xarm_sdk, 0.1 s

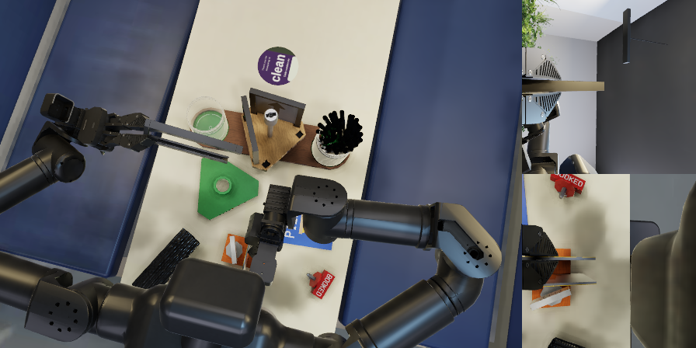R 158 -63 174, -35 1 -94, 1 100 0, 4. L 339 195 428, 0 -87 50, -100 1 0, 14. Camera 166 -68 1259, 17 4 -98, 22 -98 -1
right.set_servo_cartesian([158.1, -62.8, 174.0, 179.9, -20.2, 179.2])
right.set_gripper_position(32)
left.set_servo_cartesian([338.8, 195.2, 428.1, 0.6, -60.0, 89.1])
left.set_gripper_position(111)

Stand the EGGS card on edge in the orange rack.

right.set_servo_cartesian([157.2, -62.9, 167.3, 179.9, -20.4, 179.3])
right.set_gripper_position(0)
left.set_servo_cartesian([338.7, 195.1, 427.9, 0.4, -60.0, 89.3])
left.set_gripper_position(0)
